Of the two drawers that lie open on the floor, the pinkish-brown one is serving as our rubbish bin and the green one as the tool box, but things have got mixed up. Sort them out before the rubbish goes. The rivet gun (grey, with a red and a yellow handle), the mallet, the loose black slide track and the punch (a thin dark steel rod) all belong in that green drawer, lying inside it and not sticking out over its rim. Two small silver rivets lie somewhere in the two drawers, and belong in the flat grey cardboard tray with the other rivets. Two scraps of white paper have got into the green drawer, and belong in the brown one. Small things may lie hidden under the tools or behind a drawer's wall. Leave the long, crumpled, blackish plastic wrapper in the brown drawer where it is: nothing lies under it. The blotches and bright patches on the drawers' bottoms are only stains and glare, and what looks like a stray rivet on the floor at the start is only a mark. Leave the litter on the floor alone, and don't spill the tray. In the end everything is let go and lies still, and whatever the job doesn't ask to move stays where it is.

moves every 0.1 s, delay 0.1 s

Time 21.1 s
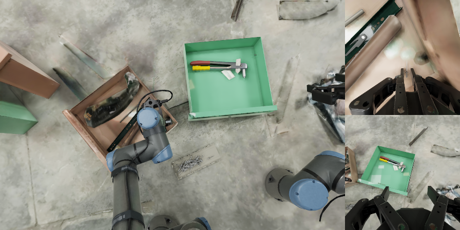C582 R610651297482586548593499536087 L485755272507600500597493522018

L500499500500500500483
L500499501500500500493
L500499501500500500493
L500499501500500500493
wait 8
L500493500
L500486500
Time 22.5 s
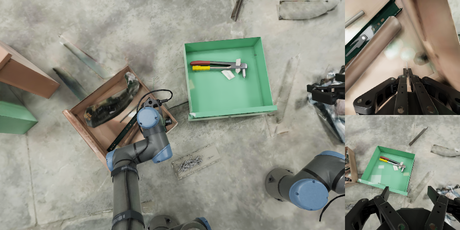C582 R610651297482586548593499536087 L485755272507600499597493522007

L500471500
L500462500
L500448500
L500441500
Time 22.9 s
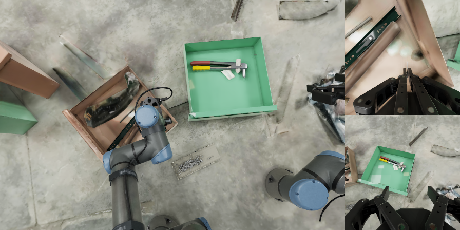C582 R610651297482586548593499536087 L486744272507600499597493522007

L503438498
L507441495
L520449488501508500493
L531454483501516500493
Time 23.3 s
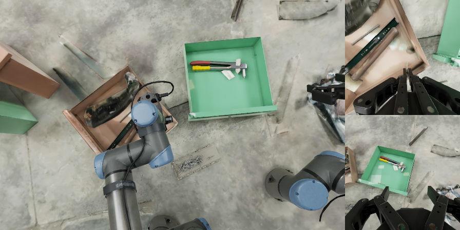C582 R610651297482586548593499536087 L487723270507600499597493521007

L524474487500515500493
L510488494500506500493
hold
hold
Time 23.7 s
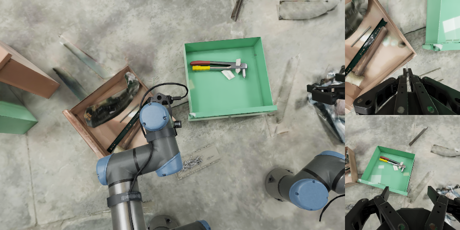C582 R610651297482586548593499536087 L494714267507600499599493508007

hold
L504504500500503500493
L516513498500511500493
L533526494500522499493
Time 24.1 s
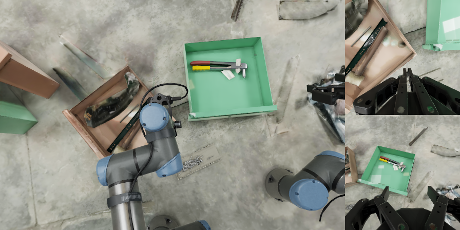C582 R610651297482586548593499536087 L495715267507600499600493506007

L549539488500532499493
L560547481500539499493
L567552473500544499493
L567554465500547499493
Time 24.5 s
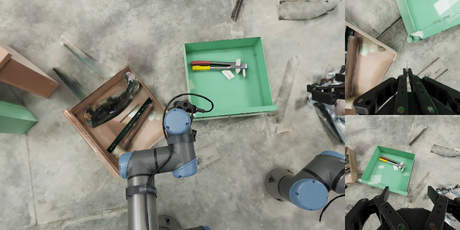C582 R610651297482586548593499536087 L513728262508600496594492466007

L564552459499547499493
L557547456499544499493
L547540458499538498493
L535531464500529498493
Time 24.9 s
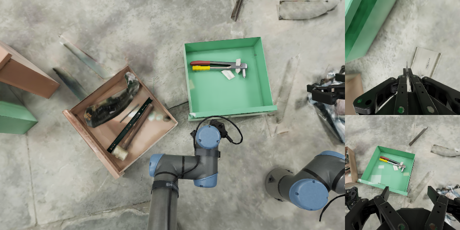C582 R610651297482586548593499536087 L535746248506599492561490421007

L521519476500518499493
L509508489500508500493
L502503498
hold
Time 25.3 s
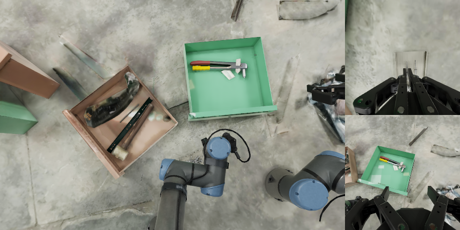C582 R610651297482586548593499536087 L543753240505599491542489410007

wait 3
L500502500
L500504500
L499505500
L499505499
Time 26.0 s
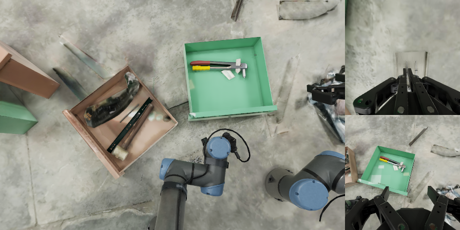C582 R610651297482586548593499536087 L543754240505599491542489410007

L499503499500501500515
L500502499500501500515
L500501499499500500515
hold
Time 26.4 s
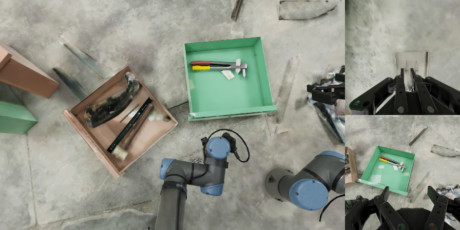C582 R610651297482586548593499536087 L543755240505599491541489410020

L500494499
L499487500
L500472500
L500463500
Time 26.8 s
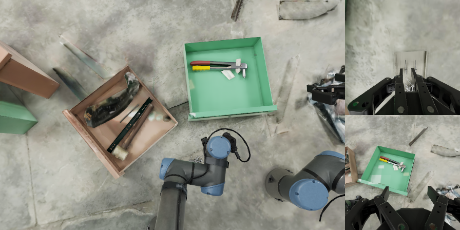C582 R610651297482586548593499536087 L543752240505599490542489410022

L498451500501500500528
L495446500501500500528
L483447503501492502527
L473453505502484503514
